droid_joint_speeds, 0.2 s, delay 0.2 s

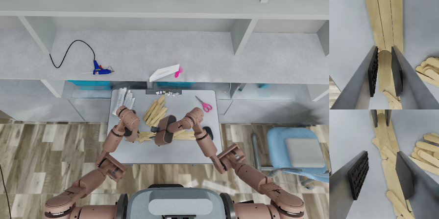R joints -53 108 61 -80 24 96 -35, 416 89 114, 11 49 -86, 97 -23 0, 35. L joints -120 -106 124 -95 -13 124 -127, 435 185 66, -2 -12 -99, 99 -12 0, 15. Camera 27 51 1311, 42 -2 -91, -1 -100 2

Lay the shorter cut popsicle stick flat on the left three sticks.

[0.00, 0.00, 0.00, 0.00, 0.00, 0.00, 0.00, 0.57, 0.01, 0.03, -0.04, -0.01, -0.01, -0.01, 0.05, 0.86]
